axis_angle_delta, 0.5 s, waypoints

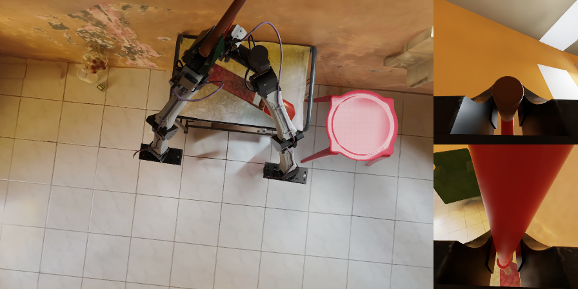R 415 105 488, 38 92 6, 92 -38 -8, 26. L 325 71 759, 4 -24 97, -43 -88 -20, 26. Camera -4 5 1546, 6 3 -100, 15 -99 -2

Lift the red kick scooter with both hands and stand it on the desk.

right position: 0.3 0.6 -1.2; rotation: -0.87 -0.46 0.19 1.9; gripper: 0.0
left position: 0.8 0.7 0.1; rotation: -0.70 0.67 0.24 2.2; gripper: 0.0
